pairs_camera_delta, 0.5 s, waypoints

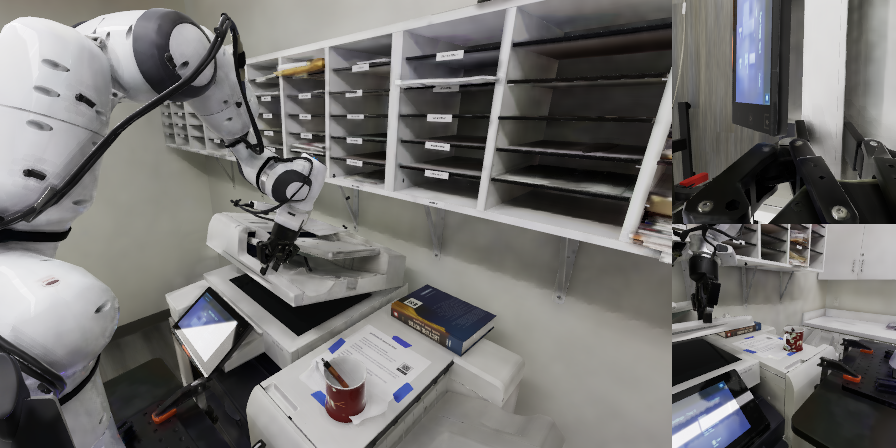R -192 133 935, -42 87 27, 68 10 72, 31. Camera 616, -1 -94 -34

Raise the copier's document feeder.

position x=+13 y=-50 z=-4 rotation rx=+0.1 ry=+1.0 rz=-0.8 grip=-30
